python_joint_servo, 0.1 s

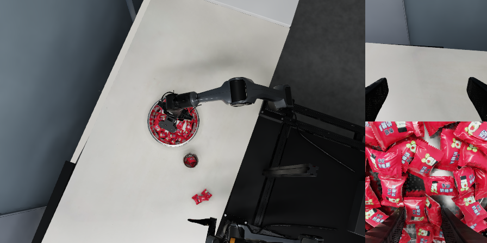R joints 25 134 -102 2 64 -62, 406 -96 29, -3 -2 -100, 100 -9 -3, 45. L joints 17 24 -45 -3 46 3, 190 335 339, 92 12 -37, 13 -99 0, 100. Camera 282 164 1463, 6 -16 -98, -93 -35 0
right.servo_j([0.442, 2.340, -1.774, 0.040, 1.117, -1.087])
right.gripper.move(0.045)
left.servo_j([0.304, 0.426, -0.777, -0.047, 0.801, 0.049])
left.gripper.move(0.100)

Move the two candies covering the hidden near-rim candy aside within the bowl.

right.servo_j([0.468, 2.252, -1.698, 0.035, 1.107, -1.091])
right.gripper.move(0.039)
